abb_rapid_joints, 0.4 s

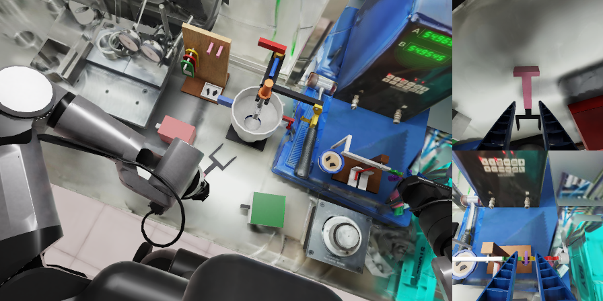R joints 0 -80 -15 -134 124 -68 133, 423 -348 243, 70 1 -71, 1 -100 0, 25. L joints -87 60 -99 -132 -119 -62 15, 277 123 50, 12 -6 -99, 43 90 0, 34. Camera 159 44 882, 26 3 -96, 33 -94 6
T_ROB_R: MoveAbsJ [0.4,-80.4,-15.4,-133.9,124.2,-67.6,133.3], vmax, fine, tool0;
T_ROB_R: g_MoveTo 24.9;
T_ROB_L: MoveAbsJ [-87.2,59.7,-98.6,-132.3,-118.7,-61.8,14.6], vmax, fine, tool0;
T_ROB_L: g_MoveTo 33.7;

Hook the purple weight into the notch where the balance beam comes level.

T_ROB_R: MoveAbsJ [1.0,-81.1,-18.2,-134.7,122.2,-68.9,133.1], vmax, fine, tool0;
T_ROB_R: g_MoveTo 25.8;
T_ROB_L: g_MoveTo 34.0;
